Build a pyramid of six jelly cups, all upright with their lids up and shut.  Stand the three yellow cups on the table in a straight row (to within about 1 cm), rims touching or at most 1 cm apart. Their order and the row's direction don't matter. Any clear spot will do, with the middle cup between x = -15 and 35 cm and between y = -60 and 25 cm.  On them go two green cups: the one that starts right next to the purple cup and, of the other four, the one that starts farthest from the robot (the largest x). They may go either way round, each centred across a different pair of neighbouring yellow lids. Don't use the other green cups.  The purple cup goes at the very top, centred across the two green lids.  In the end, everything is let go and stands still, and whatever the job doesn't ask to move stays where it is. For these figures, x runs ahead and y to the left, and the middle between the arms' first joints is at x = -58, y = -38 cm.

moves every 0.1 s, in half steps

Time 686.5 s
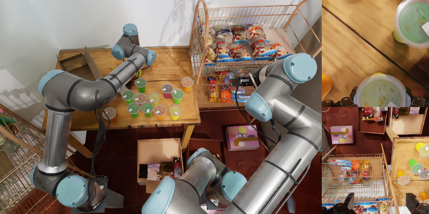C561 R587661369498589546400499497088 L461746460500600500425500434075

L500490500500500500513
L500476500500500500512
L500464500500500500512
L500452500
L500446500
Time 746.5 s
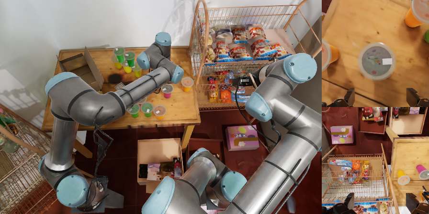C561 R587661369498589546400499497088 L505735426499600500410500456087

L554536408
L531520445
L516508470
L507502485
L503500493
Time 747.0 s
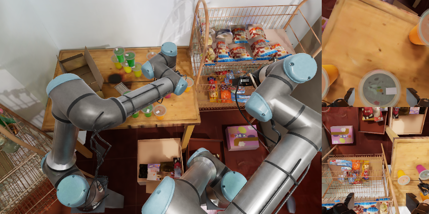C561 R587661369498589546400499497088 L510738417499600500410500456087

hold
hold
hold
L498498502
L498498502
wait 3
L500508502
L499518504
L500530502
L500542502
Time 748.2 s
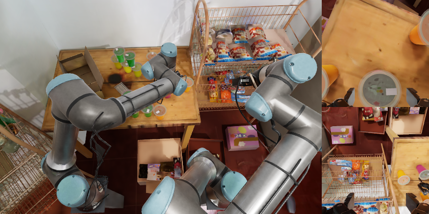C561 R587661369498589546400499497088 L510739417500600501410500456087

L500550500
L500544500
L500536500
L500530500
L500522498
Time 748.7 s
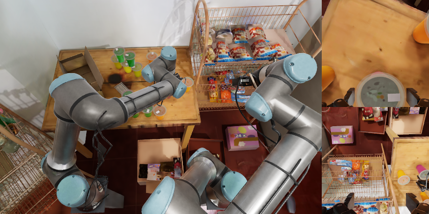C561 R587661369498589546400499497088 L510745417500600501410500456087

L500516498
L500510498498500500460
L500508498498500500460
L502506498498500500460
L502504498
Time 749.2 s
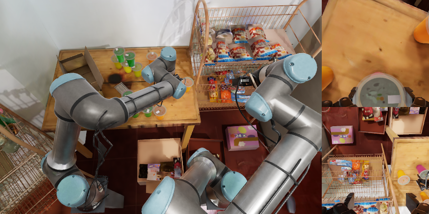C561 R587661369498589546400499497088 L510746417500600501410500456076

L502492498500500502460
L502480498500500502460
L502468500500500502460
L502458500500500500460
L504450501
